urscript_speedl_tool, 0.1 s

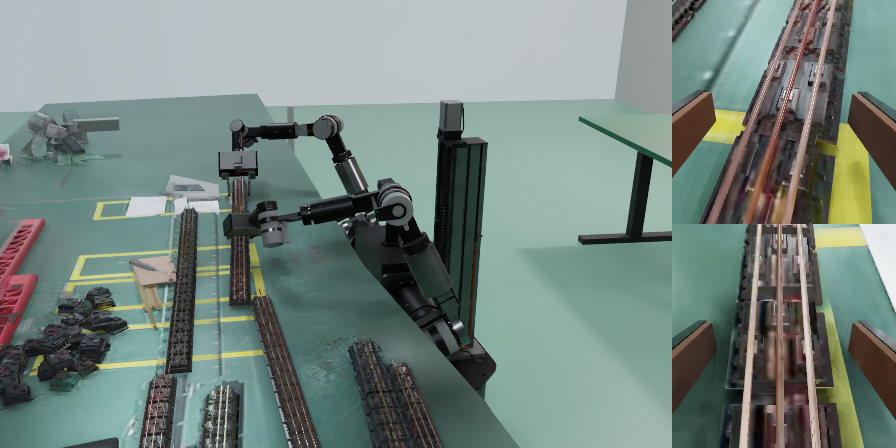R -349 805 2543, 9 65 -76, -99 0 -11, 64. L -289 799 2088, -36 57 74, 92 11 37, 64. Base. Camera 835, 0 34 94, 100 0 0

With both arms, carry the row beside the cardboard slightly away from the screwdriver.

speedl(in_tool([0.003, 0.000, 0.002, 0.00, 0.00, 0.00]), a=5) # right
rq_move(34) # right
speedl(in_tool([0.000, 0.000, 0.000, 0.00, 0.00, 0.04]), a=5) # left
rq_move(33) # left
set_base([0.000, 0.000, 0.00])
